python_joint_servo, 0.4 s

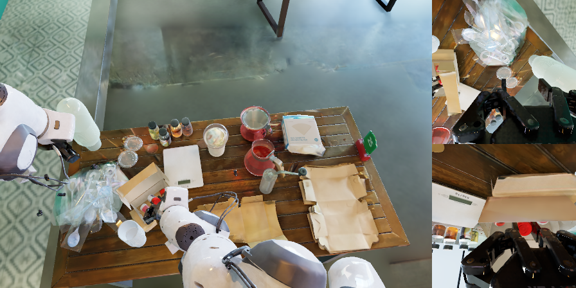R joints -84 -34 140 -140 -1 204 30, 383 205 97, 53 40 -74, -60 80 0, 27. L joints -44 -34 53 -136 34 125 36, 483 419 322, 24 6 -97, 72 66 22, 58. Camera 44 9 1053, 50 -2 -87, -7 -100 -2
right.servo_j([-1.469, -0.590, 2.442, -2.439, -0.014, 3.565, 0.527])
right.gripper.move(0.027)
left.servo_j([-0.770, -0.585, 0.934, -2.379, 0.599, 2.181, 0.631])
left.gripper.move(0.058)

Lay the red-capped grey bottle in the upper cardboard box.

right.servo_j([-1.471, -0.590, 2.442, -2.438, -0.015, 3.565, 0.527])
right.gripper.move(0.040)
